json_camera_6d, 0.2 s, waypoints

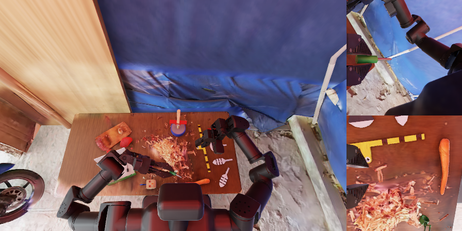R 171 193 1159, -31 51 81, -95 -14 -28, 31. L -10 293 926, 94 31 15, -31 95 -4, 15. Camera 1268, -1 -44 -90
{"right": {"position": [0.171, 0.193, 1.159], "rotation": [0.028, 0.852, -0.523, -0.951, -0.138, -0.275], "gripper": 0.031}, "left": {"position": [-0.010, 0.293, 0.926], "rotation": [0.158, 0.005, -0.987, -0.308, 0.950, -0.044], "gripper": 0.015}}

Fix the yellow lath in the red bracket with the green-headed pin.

{"right": {"position": [0.180, 0.178, 1.185], "rotation": [0.050, 0.870, -0.490, -0.970, -0.073, -0.230], "gripper": 0.031}, "left": {"position": [-0.010, 0.293, 0.926], "rotation": [0.157, 0.005, -0.988, -0.309, 0.950, -0.045], "gripper": 0.000}}
